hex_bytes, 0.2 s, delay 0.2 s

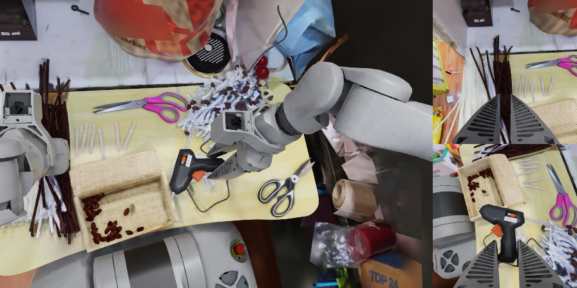R 177 688 165, -27 96 -11, -2 11 99, 41. L -152 688 187, -4 93 37, 99 0 12, 17. Camera 799, 25 93 29, 97 -26 0

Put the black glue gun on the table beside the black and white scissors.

6C380F7AE82E81A680FFF8578438717F97D27FED82
